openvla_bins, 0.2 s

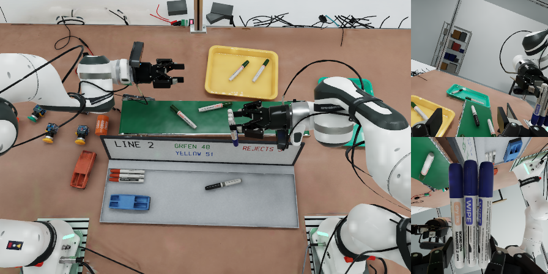R 87 -51 855, -98 6 21, -8 80 -60, 51. L -80 -228 958, 100 0 3, 2 76 -65, 76. Camera 1092, 3 -34 -94

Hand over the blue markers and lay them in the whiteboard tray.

122 108 135 127 118 131 32 128 128 128 128 128 128 218
